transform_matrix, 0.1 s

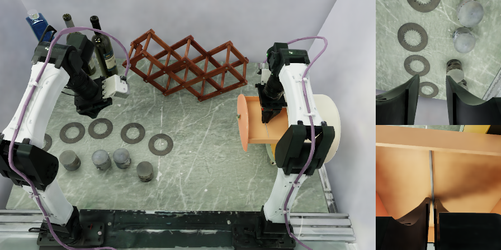R 344 -312 193, 5 0 -100, 6 -100 0, 3. L 322 234 245, 10 -28 -95, -98 -18 -5, 32. Camera -150 -23 944, 52 -3 -85, 0 -100 4
right matrix: 0.997 0.058 0.053 0.344 0.059 -0.998 -0.002 -0.312 0.053 0.005 -0.999 0.193; gripper: 0.003
left matrix: 0.158 -0.983 0.097 0.322 -0.942 -0.179 -0.284 0.234 0.297 -0.047 -0.954 0.245; gripper: 0.032

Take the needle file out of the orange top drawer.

right matrix: 0.997 0.064 0.037 0.342 0.064 -0.998 -0.002 -0.312 0.036 0.004 -0.999 0.197; gripper: 0.000
left matrix: 0.158 -0.983 0.097 0.322 -0.942 -0.179 -0.282 0.234 0.295 -0.047 -0.954 0.245
